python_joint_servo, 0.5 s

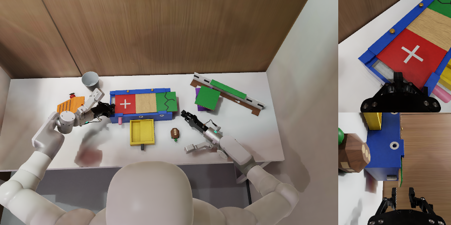R joints 35 52 -67 -80 -39 -17 -27, 535 -129 79, 68 73 0, 0 0 100, 24. L joints -59 56 74 -78 -60 16 -29, 586 215 83, 56 -62 -55, -74 -67 0, 0. Camera 1 -25 1228, 43 -2 -90, -3 -100 1
right.servo_j([0.605, 0.913, -1.172, -1.394, -0.674, -0.295, -0.469])
right.gripper.move(0.024)
left.servo_j([-1.025, 0.974, 1.286, -1.356, -1.051, 0.281, -0.504])
left.gripper.move(0.000)

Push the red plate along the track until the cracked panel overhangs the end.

left.servo_j([-1.026, 0.961, 1.284, -1.363, -1.057, 0.291, -0.494])
